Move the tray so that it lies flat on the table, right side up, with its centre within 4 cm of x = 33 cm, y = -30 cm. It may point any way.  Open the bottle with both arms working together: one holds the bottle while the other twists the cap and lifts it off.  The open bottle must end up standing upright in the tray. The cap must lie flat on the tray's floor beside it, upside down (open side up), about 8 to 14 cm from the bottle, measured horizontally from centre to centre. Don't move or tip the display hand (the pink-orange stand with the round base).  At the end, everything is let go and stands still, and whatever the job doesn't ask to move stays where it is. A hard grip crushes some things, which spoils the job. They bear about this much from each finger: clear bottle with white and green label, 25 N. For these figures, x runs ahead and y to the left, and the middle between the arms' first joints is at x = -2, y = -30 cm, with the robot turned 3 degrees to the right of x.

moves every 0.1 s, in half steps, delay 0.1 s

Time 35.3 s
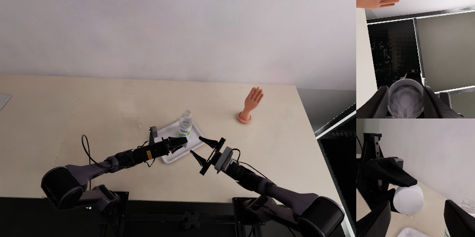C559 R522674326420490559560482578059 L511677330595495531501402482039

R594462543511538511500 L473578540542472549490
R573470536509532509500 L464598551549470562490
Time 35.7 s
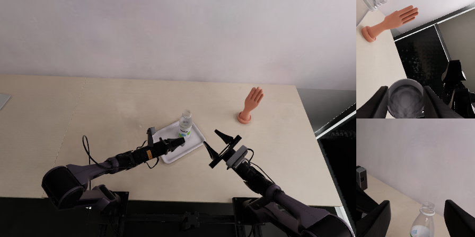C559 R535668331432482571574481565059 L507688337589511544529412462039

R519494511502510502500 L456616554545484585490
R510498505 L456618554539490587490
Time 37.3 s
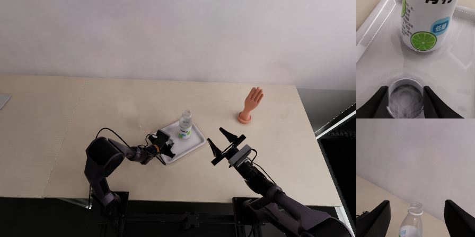C559 R539667333437480575578481560059 L494736356551564557575499434039

L487516493494496502490
L485512493494498502523
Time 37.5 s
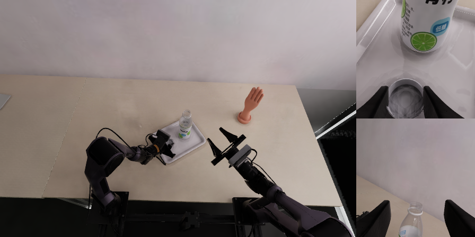C559 R539667333437480575578481560059 L494736356551564558576499434039

L486508495494496502523
L487508493496498504514
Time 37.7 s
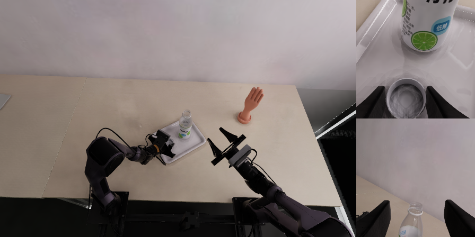C559 R539667333437480575578481560059 L493736356551564557576499435052

L492504495
L492490495
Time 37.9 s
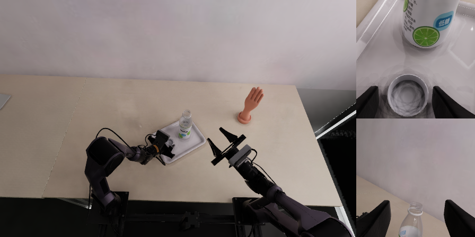C559 R539667333437480575578481560059 L493737356550565557576499435059

L487480491
L479452482500498498500
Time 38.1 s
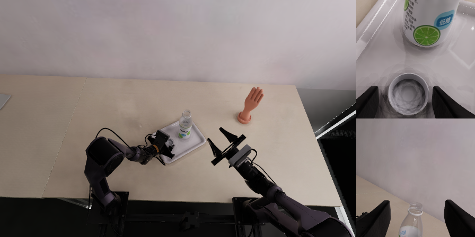C559 R539667333437480575578481560059 L493736356549566557576499435059

L472432472502498496500
L461414457509498491500
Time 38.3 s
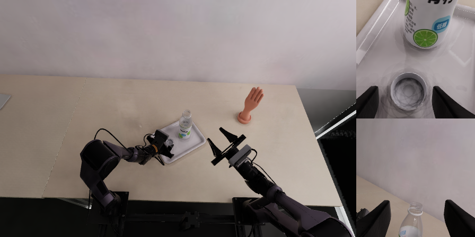C559 R539667333437480575578481560059 L491732354550565557576499435059

L452406446517498485500
L449414444521498482500
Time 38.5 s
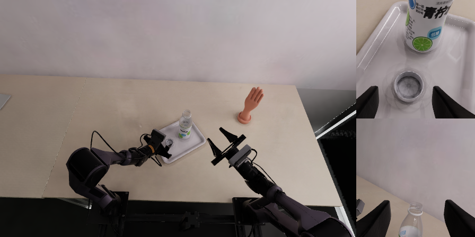C559 R539667333437480575578481560059 L488724351551562559576498436059

L456422447521500482500
L471446464517500487500
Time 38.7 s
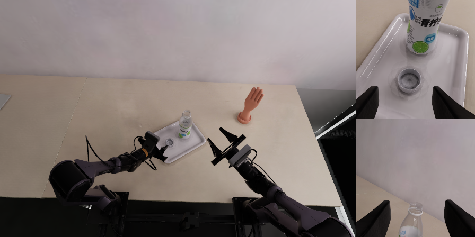C559 R539667333437480575578481560059 L484717346554556563577498436059

L484466479511500491500
L495484490506500496500
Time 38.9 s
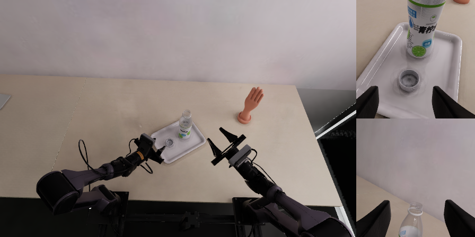C559 R539667333437480575578481560059 L481713344556551565577499436059

L498490496
L500492498
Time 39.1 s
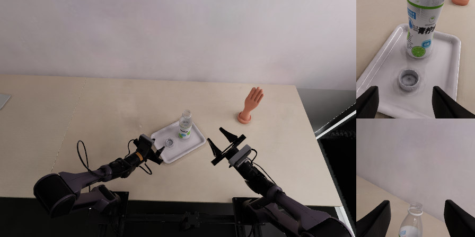C559 R539667333437480575578481560059 L481713343556551566577499436059

L500492498
L500492498
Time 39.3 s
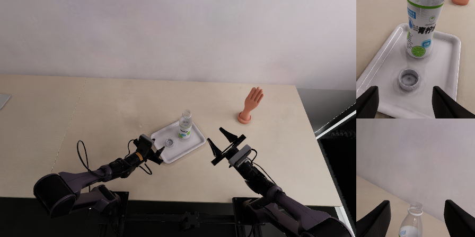C559 R539667333437480575578481560059 L481713343556550566577499436059

L500492500
L500494500
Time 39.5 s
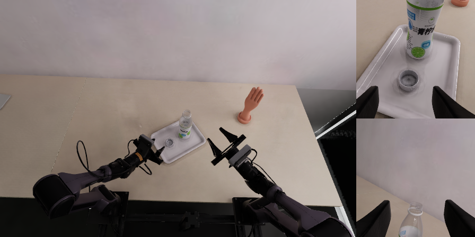C559 R539667333437480575578481560059 L481712343556550566577499436059

hold
hold
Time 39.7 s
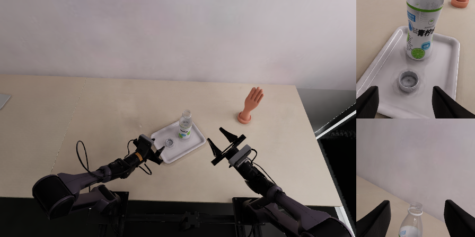C559 R539667333437480575578481560059 L481712343556549566577499436059

hold
hold
